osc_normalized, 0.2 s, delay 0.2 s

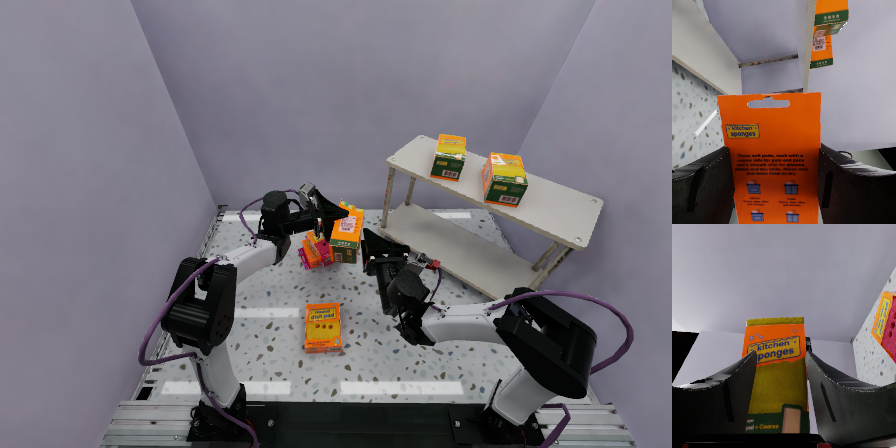R 360 -18 260, 98 9 15, 15 8 -99, 50. L 407 32 276, 32 -95 0, -14 -4 99, 65. Camera -120 45 809, 70 2 -72, 1 -100 -2

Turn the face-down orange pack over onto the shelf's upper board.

[0.001, -0.002, -0.002, -0.001, -0.006, -0.006, -0.99, -0.006, -0.005, -0.001, 0.000, 0.001, -0.002, -0.39]
